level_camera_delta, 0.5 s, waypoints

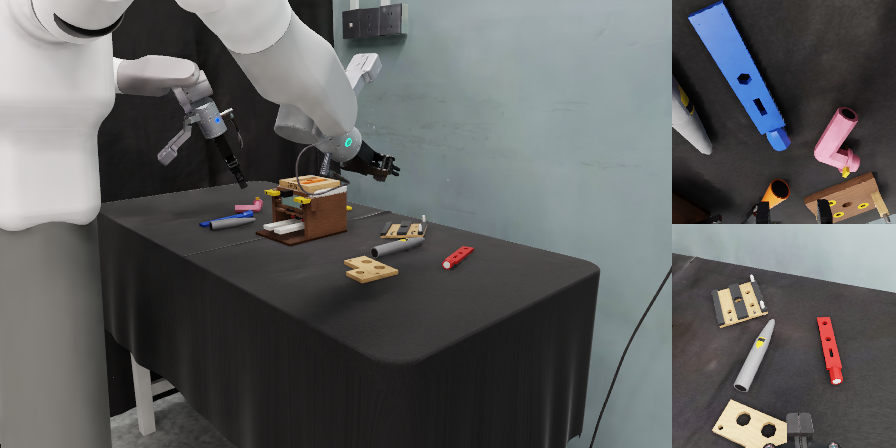R 73 162 915, 46 47 76, 86 0 -51, 0. L -244 258 1392, 34 90 28, -36 -15 92, 34. Camera 360, 0 26 97, 100 1 0

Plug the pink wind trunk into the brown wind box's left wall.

R500500500500500500500 L486523542514529538501
